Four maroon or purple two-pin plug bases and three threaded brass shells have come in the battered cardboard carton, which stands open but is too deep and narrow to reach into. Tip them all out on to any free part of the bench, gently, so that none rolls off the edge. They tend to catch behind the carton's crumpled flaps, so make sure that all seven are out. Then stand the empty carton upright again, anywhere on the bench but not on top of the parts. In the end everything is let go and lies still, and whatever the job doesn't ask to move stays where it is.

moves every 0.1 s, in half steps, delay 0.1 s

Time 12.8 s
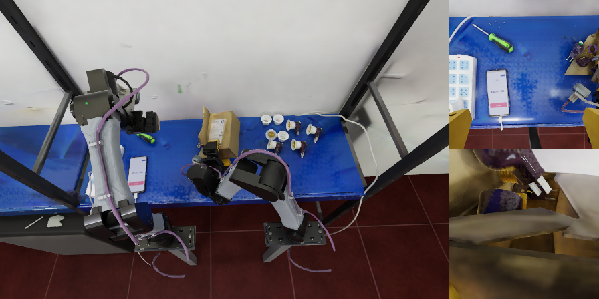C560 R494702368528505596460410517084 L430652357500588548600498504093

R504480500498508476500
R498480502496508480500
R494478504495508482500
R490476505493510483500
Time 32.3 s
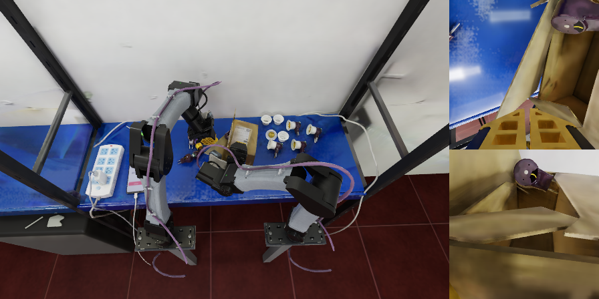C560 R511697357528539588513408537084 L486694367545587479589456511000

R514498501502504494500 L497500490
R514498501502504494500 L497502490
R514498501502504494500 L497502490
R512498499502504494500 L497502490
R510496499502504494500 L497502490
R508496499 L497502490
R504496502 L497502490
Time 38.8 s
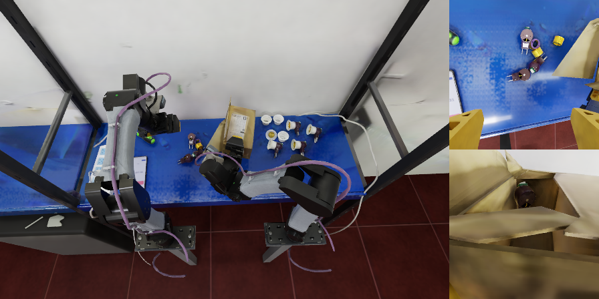C560 R509689363527512596509401510084 L445668364520591535598478500076

R492432521534490552500 L416404452525494538513
R486432525534480556500 L439424459518496531506
R476432530534466552500 L464444471514498523500
R463430535534452548500 L476456480511500517500
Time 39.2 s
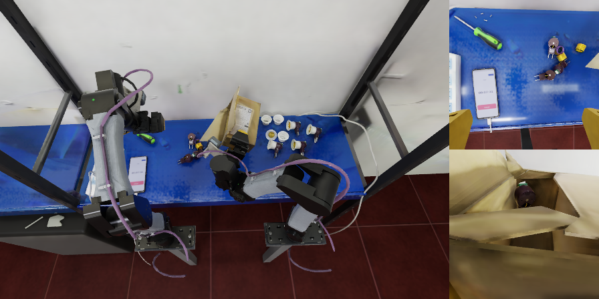C560 R510681367527504596528404496084 L433658359506590543600492504092

R448422532537442539500 L483460483511500513500
R440418527541436533500 L485458485513500511500
R437416515542434527500 L485458487513498511500
R436418507542436521500 L487458489515498511500
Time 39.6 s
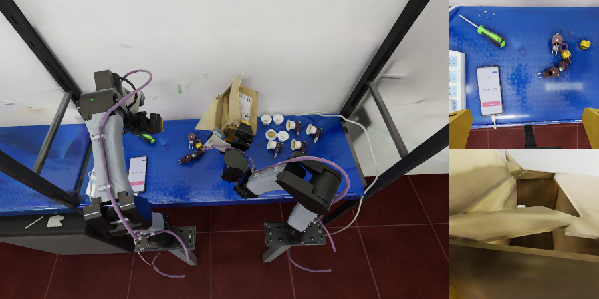C560 R508674373513495599545412489084 L432658358504591542600494503092

R444428498535444515500 L487458489515498511500
R451440492531452512500 L487458491515498511500
R459454485525462508500 L487458491515498511500
R467462483521470506500 L487458491515498509500
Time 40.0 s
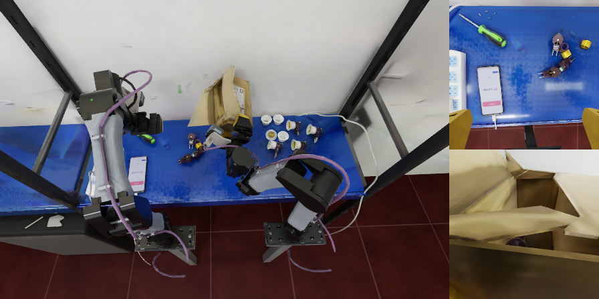C560 R504668375497485599553416489084 L432658358504591542600494503092

R473468484518474505500 L489458491515498509500
R477472484516478505500 L489458491515498509500
R477474484514478505500 L489458491515498509500
R479476486514480503500 L489458491515498509500
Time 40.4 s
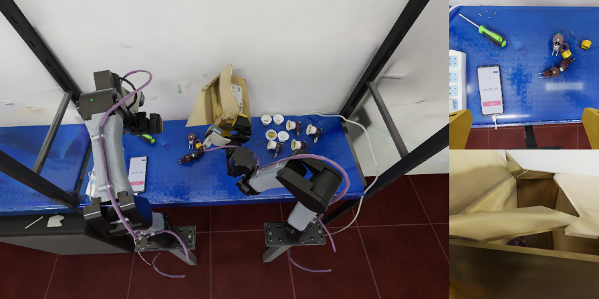C560 R503666375494483598554416489084 L432658358504591542600494503092

R479476486514480503500 L489458491515498509500
R479476486514480503500 L489462491513498509500
R479476486514480503500 L491474491509500507500
R479476486514480505500 L496490494
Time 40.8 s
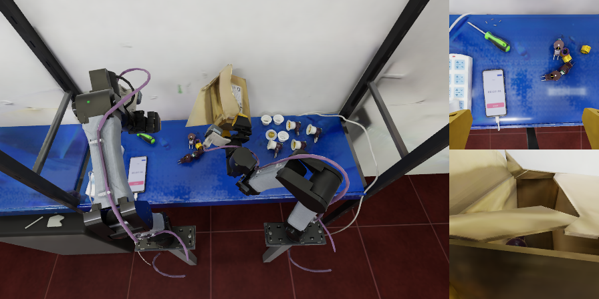C560 R503666375494483598554416489084 L431653358501588547600497504092

R481476485514482505500 L496500498
R483478489512484505500 L496502500
R485480489510486505500
R487480491508486503500
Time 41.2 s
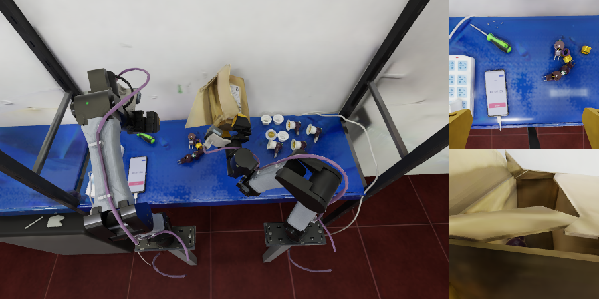C560 R502666375491480598554417488084 L431652357501588548600498503092

R487482491508488503500
R487482491508488503500
R487480491508488503500
R487480491508488503500
R487482491508488503500
R487482491508488503500
R487480491508488503500
R487480491508488503500
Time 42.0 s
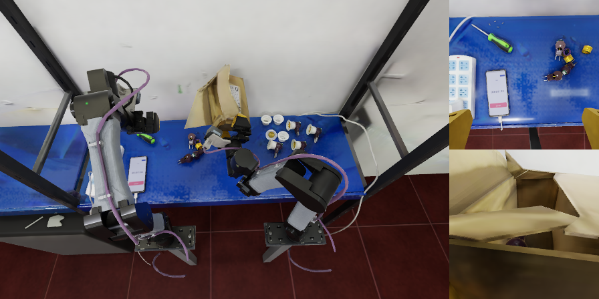C560 R502666374490480598554417489084 L430652357500588548600498503092

R489480491508488503500
R489482491508488503500
R489482491508488503500
R489480491508488505500
R489480491508488505500
R489480491508488505500
R493494490502498504500
R497510488496506502500
R504542480486522497500
R508568473475536490500
R510584469470542478500
R518586473468546470500
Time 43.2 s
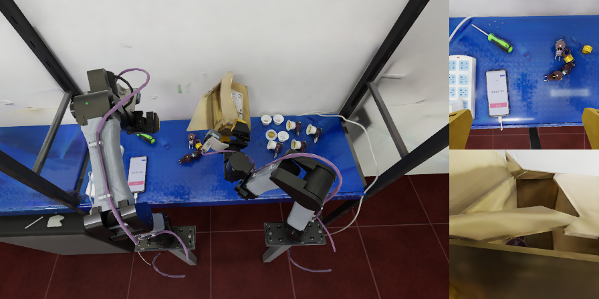C560 R503673372501489599549414490084 L430652357500588548600498503092

R519580485469544464500
R514576493469538460500
R506574498471530462500
R502574498471524464500
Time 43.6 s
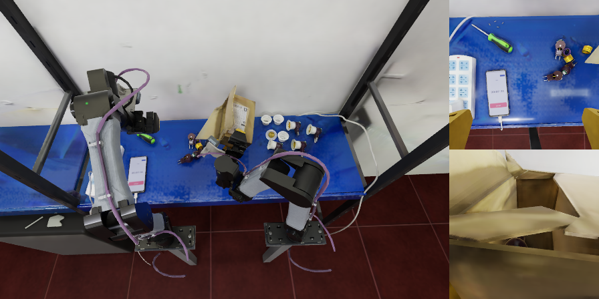C560 R507686370523502597530405495084 L430652357500588548600498503092

R502568494473520466500
R503560490475516468500
R509548485479516467500
R515542483481514467500
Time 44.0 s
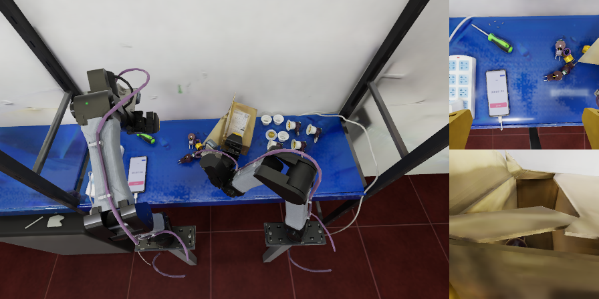C560 R508696371534510593514401506084 L430652357500588548600498503092

R513524483485512465500
R511508483489508463500
R505496488489504461500
R499490490489500459500
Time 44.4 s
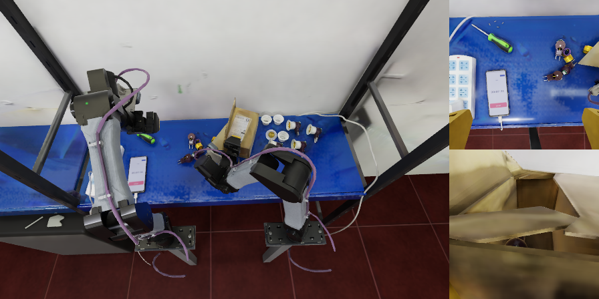C560 R510700370541513590500401514084 L430652357500588548600498503092

R492486495487498455500
R488484495486496453500
R486482497486496453500
R486480497489496455500
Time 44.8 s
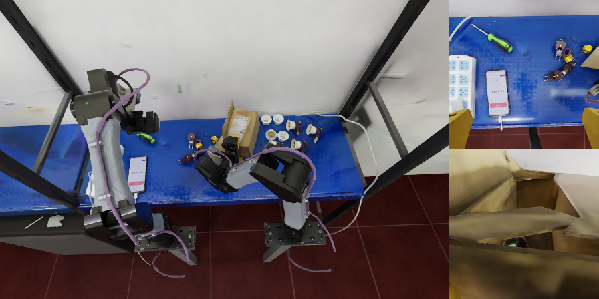C560 R511700370542512590482404521084 L430652357500588548600498503092

R484478497489496459500
R484478497489496461500
R480478500489498461500
R476474502487498463500
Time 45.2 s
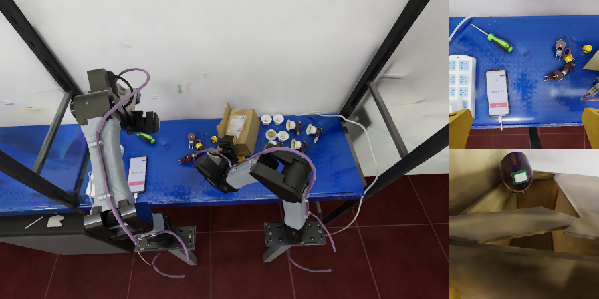C560 R510699370542510590463411527084 L430652357500588548600498503092

R474470502487498463500
R478472500483498459500
R484474497481498455500
R486470495479498456500
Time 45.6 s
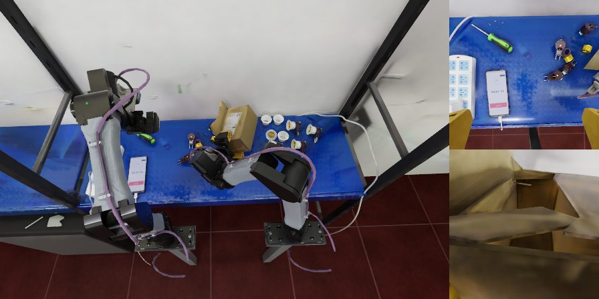C560 R507695372542510590451419532084 L430652357500588548600498503092

R488468495479498456500
R491466493476498454500
R493466490474498454500
R495466490474498452500
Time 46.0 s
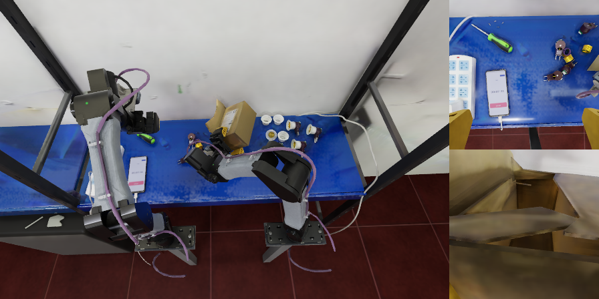C560 R505691373544512589439431539084 L430652357500588548600498503092

R497472486477496458500
R501480482477494464500
R502482470496496496500
R499474462514496531500
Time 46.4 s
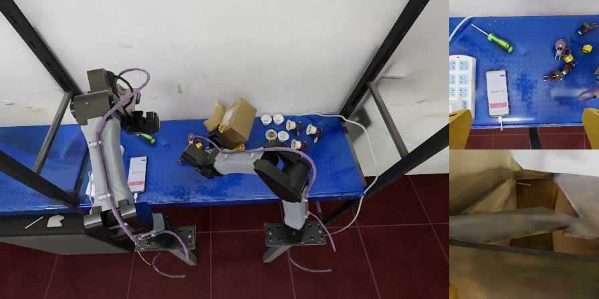C560 R505687373545513588430444544084 L430652357500588548600498503092

R501468456529498560500
R506462451538498575500
R518466448540500583500
R522474448541502585500
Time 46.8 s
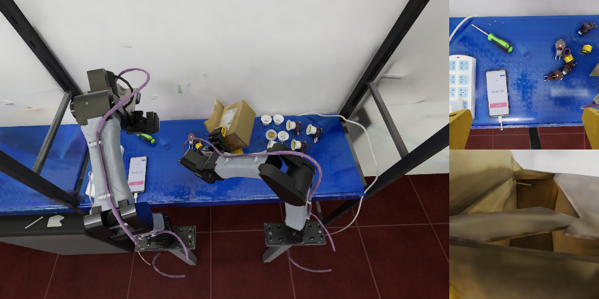C560 R505685368541514590446424536084 L430652357500588548600498503092

R522482450543502589500
R526484450543502591500
R531486454541502585500
R527482458538502583500
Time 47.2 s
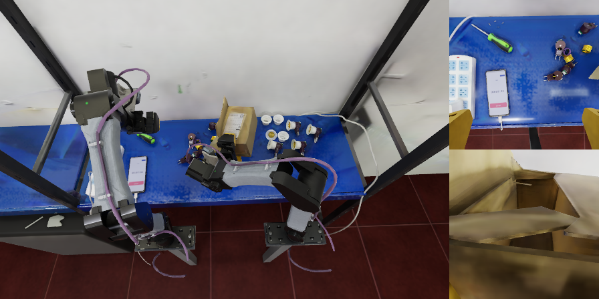C560 R508685361537514592482404522084 L430652357500588548600498503092

R520482468533502568500
R514482475528502552500
R509480483521502533500
R507478487516502521500
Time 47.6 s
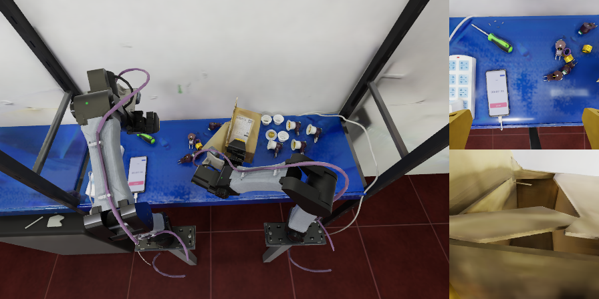C560 R511686357534514593512401511084 L430652357500588548600498503092

R507476489513500511500
R505476490510500505500
R505476490508500501500
R505476490508500501500
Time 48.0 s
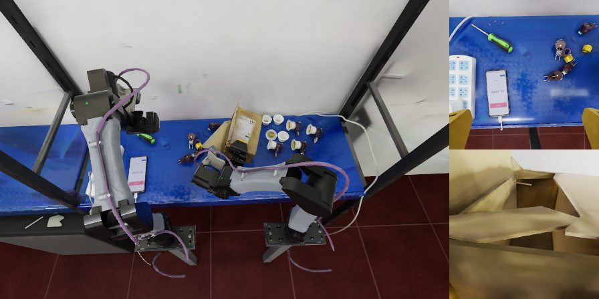C560 R511686357534514593519402508084 L430652357500588548600498503092

R505476490508498499500
R503476490508498497500
R503476492508498497500
R503476490508498497500
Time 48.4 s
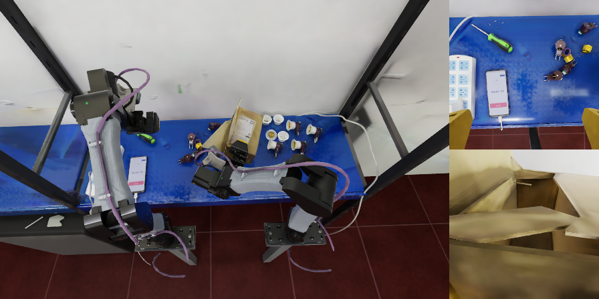C560 R511686357534514593519402508084 L430652357500588548600498503092

R503476490508498497500
R505476490508500499500
R505476490508500499500
R503476490508498499500
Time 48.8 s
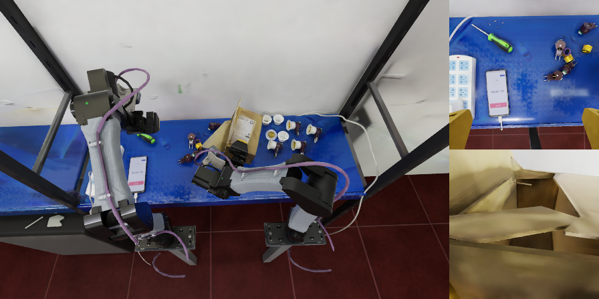C560 R511686357534514593520402508084 L430652357500588548600498503092

R501476492508498497500
R501476492508498497500
R503476490508498497500
R505476490508498497500
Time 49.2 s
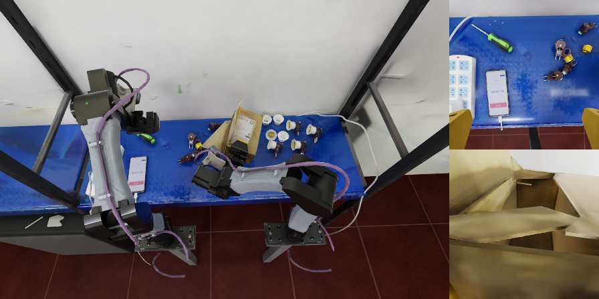C560 R511686357534514593519402508084 L430652357500588548600498503092

R505476490508498497500
R505476490508500497500
R503476490508500499500
R503476490508500499500
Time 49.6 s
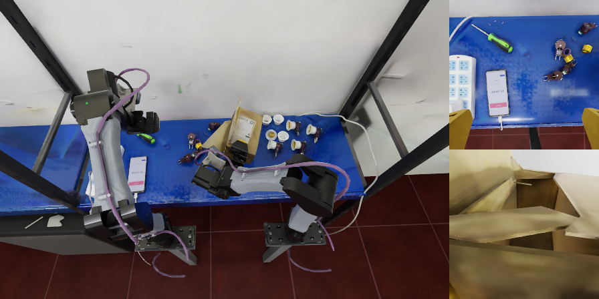C560 R511686357534514593520402508084 L430652357500588548600498503092

R501476492508498497500
R499474492508498497500
R499474492508498497500
R501476492508498497500
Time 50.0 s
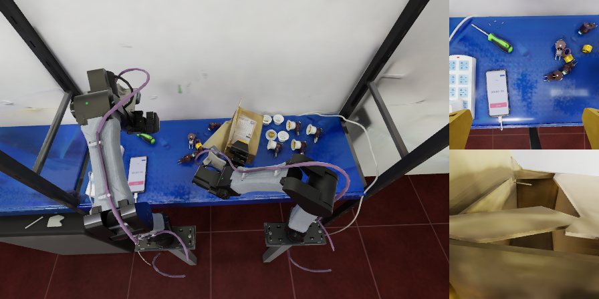C560 R511686357534514593519402508084 L430652357500588548600498503092

R501476492508498497500
R501476492508498497500
R503476490508500497500
R503476490508500499500
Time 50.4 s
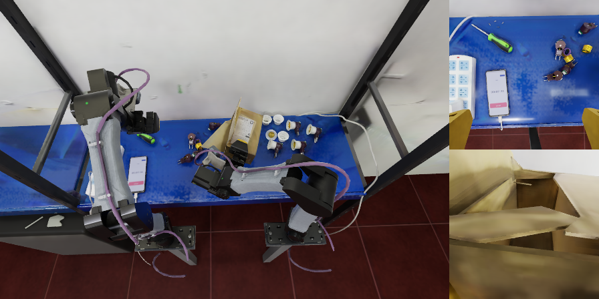C560 R511686357534514593519402508084 L430652357500588548600498503092

R503476492508500499500
R499474492508498497500
R499474492508498497500
R499476492508498497500
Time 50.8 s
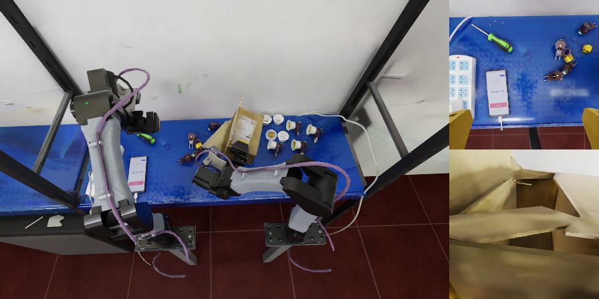C560 R512686357534515593520402508084 L430652357500588548600498503092

R501476492508498497500
R501476492508498497500
R501476492508498499500
R503476492508498499500
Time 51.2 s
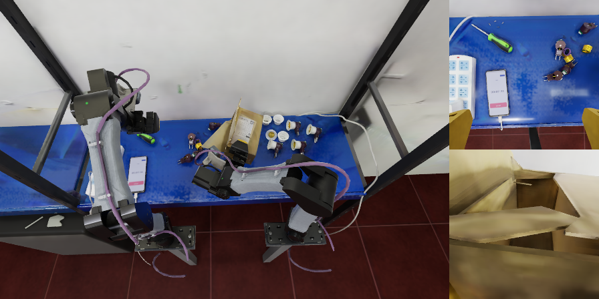C560 R511686357534514593519402508084 L430652357500588548600498503092

R503476490508500499500
R503476490508500497500
R503476492508500499500
R499476492508498497500
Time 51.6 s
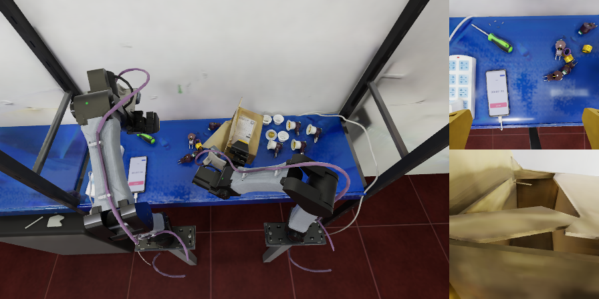C560 R512686357534514593520402508084 L430652357500588548600498503092

R499474492508498497500
R499474492508498497500
R501476492508498497500
R501476492508498497500
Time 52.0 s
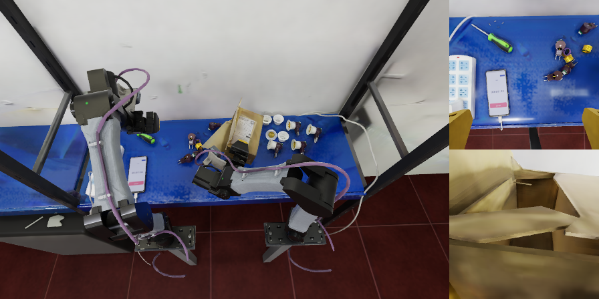C560 R511686357534514593519402508084 L430652357500588548600498503092

R501476492508498499500
R503476492508500499500
R503476490508500499500
R503476490508500499500
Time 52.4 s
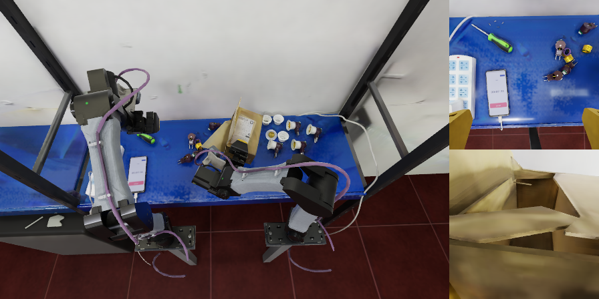C560 R511686357534514593520402508084 L430652357500588548600498503092

R501476492508498497500
R499476492508498497500
R501476492508498497500
R503476492508500497500
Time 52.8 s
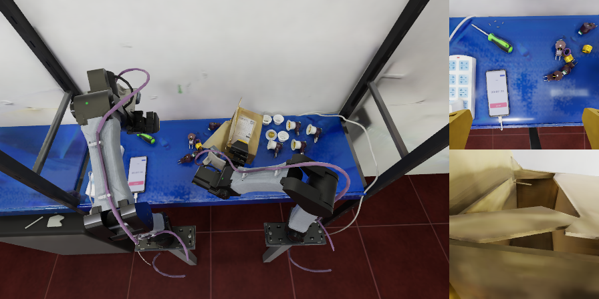C560 R511686357534514593519402508084 L430652357500588548600498503092

R503476492508500497500
R497486492509498511500
R489496493510498525500
R479510492514496551500
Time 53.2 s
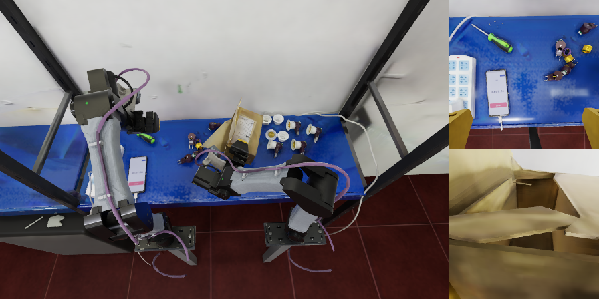C560 R511686357534514593521403507084 L430652357500588548600498503092

R471524492516496573500
R465528493519494589500
R460522495522496599500
R461512493524498600500
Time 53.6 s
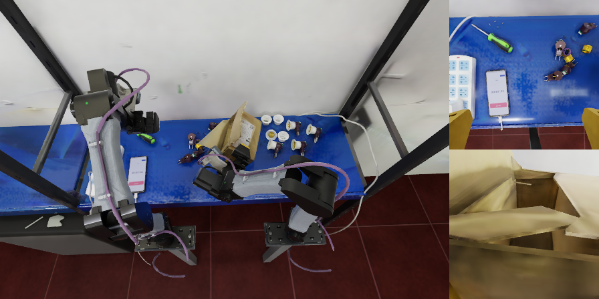C560 R509691357529518594548412501084 L430652357500588548600498503092

R463506493526500600500
R469514492526502598500
R475524490525506596500
R477538490523506594500
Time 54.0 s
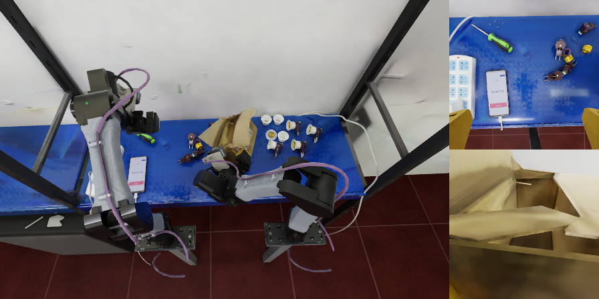C560 R505694357523518596581442492084 L430652357500588548600498503092

R479550488523508593500
R485568487521506585500
R485578489520506577500
R489570491516504555500
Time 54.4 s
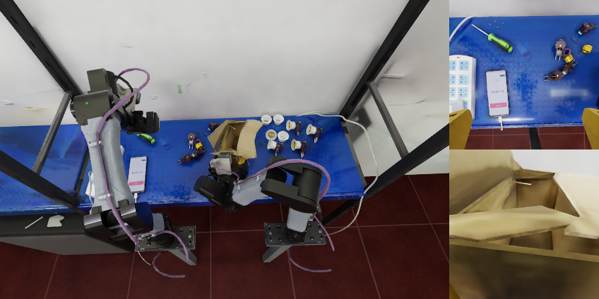C560 R503704356520518596596478484084 L430652357500588548600498503092

R489554493513502539500
R489528493510502527500
R491526491503498516500
R493522490498494506500
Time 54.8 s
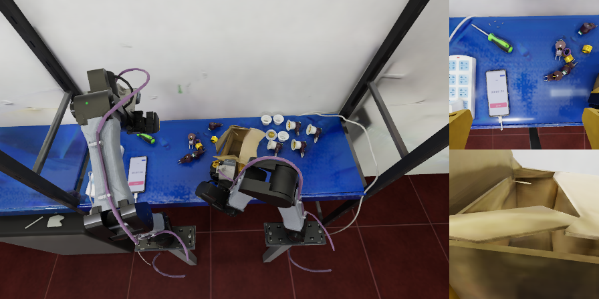C560 R503711356521514597598497479083 L430652357500588548600498503092

R493520490496494500500
R493518490496492496500
R493518490494492496500
R493518488494492496500
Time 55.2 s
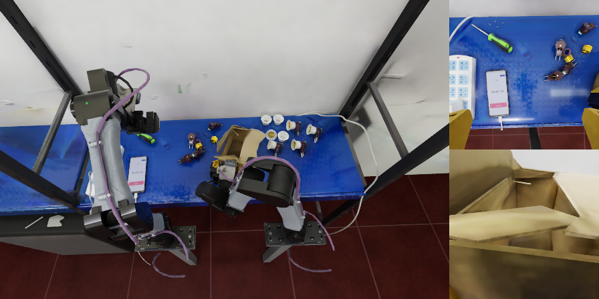C560 R502712356521514597598500479083 L430652357500588548600498503092

R495518488494492496500
R495518488494492496500
R495518488494492496500
R495518488494492496500
R495518488494492496500
R495518490494492496500
R495518492494494496500
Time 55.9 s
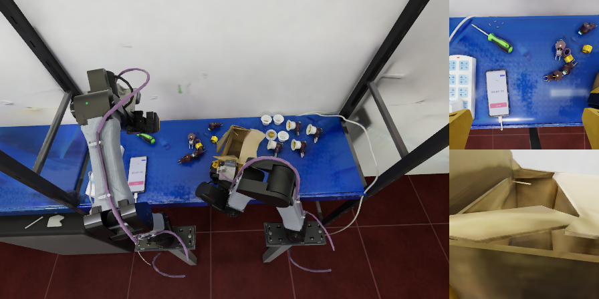C560 R502712356520513597598501479083 L430652357500588548600498503092

R498518494494494496500
R498518496494494496514
R498518496494494496510
R498516496494496496507
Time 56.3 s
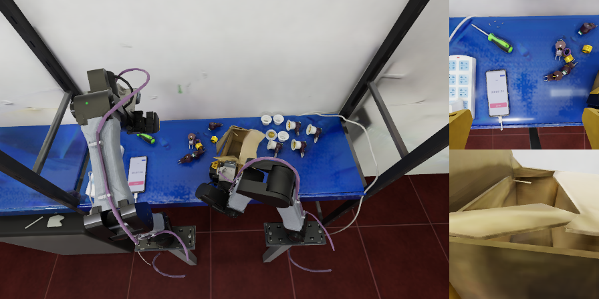C560 R502713355519515597598500481088 L430652357500588548600498503092

hold
hold
R500496502
R495488486506500494500
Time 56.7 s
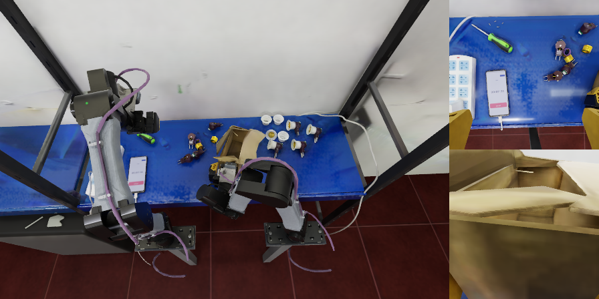C560 R502715355517517597598500483092 L430652357500588548600498503092

R490482471509496491500
R481472441515486491500
R484464421517482491500
R492444424516482503500
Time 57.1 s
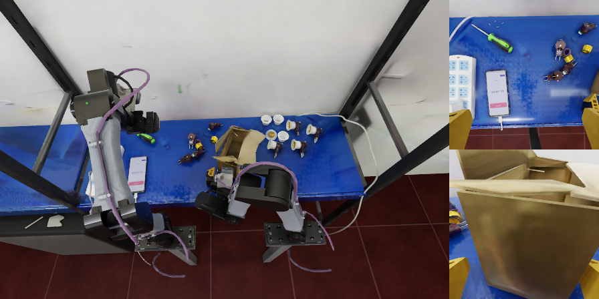C560 R498715348509515598600497491092 L430652357500588548600498503092

R493418438515484519500
R505418463512494523500
R510434479510498519500
R512458493509504509500
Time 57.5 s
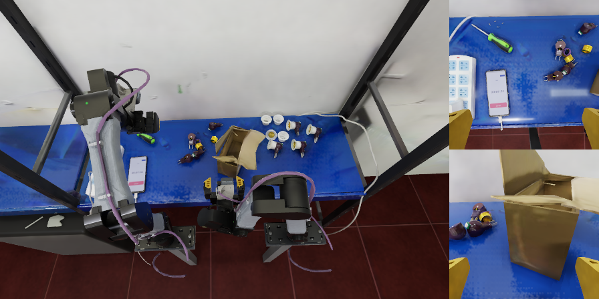C560 R495707337495511599600504504092 L430652357500588548600498503092

R514474499508506503500
R512478503506508502500
R508476503506506504500
R508476501506506504500
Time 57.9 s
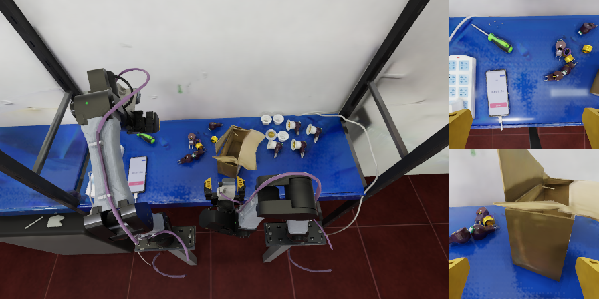C560 R496706337494511599600506505092 L430652357500588548600498503092

R508478501506506502500
R508478503506506504500
R508478503506506504500
R508478503506508504500
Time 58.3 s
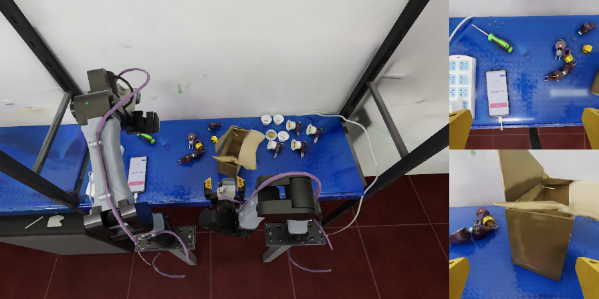C560 R496706337494511599600506505092 L430652357500588548600498503092

R508478503506508504500
R508478501506508504500
R508478501506506502500
R506476502506506502500
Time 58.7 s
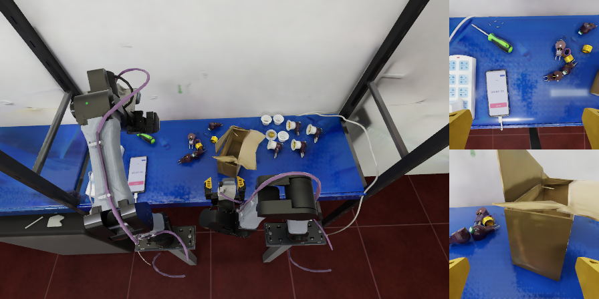C560 R496706337494511599600506505092 L430652357500588548600498503092

R506476504506506504500
R506476502506506504500
R506476502506506504500
R508478501506506504500
